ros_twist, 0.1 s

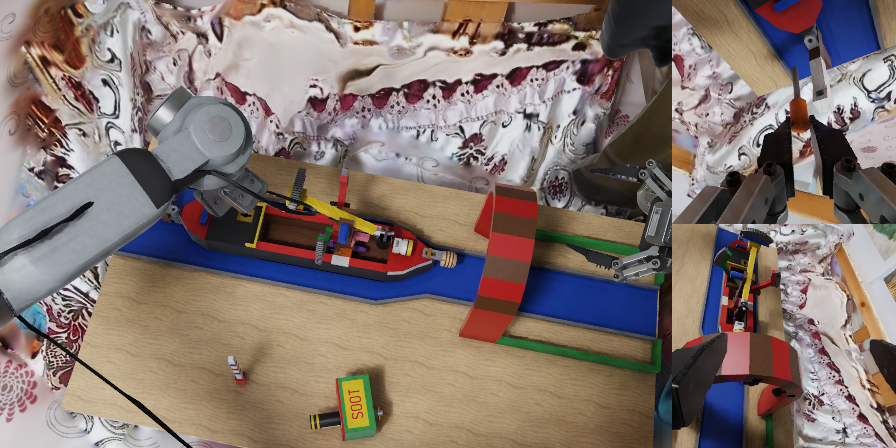R 492 -212 470, 46 73 -51, 87 -25 43, 88. L 605 300 319, 36 34 -87, -81 58 -10, 12. Camera 106 59 1290, 40 1 -92, 3 -100 0

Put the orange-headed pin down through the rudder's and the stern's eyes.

right_twist: {linear: {x: 0.000, y: 0.000, z: 0.000}, angular: {x: 0.00, y: 0.00, z: 0.00}}
right_gripper: {position: 0.089}
left_twist: {linear: {x: 0.014, y: 0.064, z: -0.098}, angular: {x: 0.16, y: 0.14, z: 0.50}}
left_gripper: {position: 0.000}
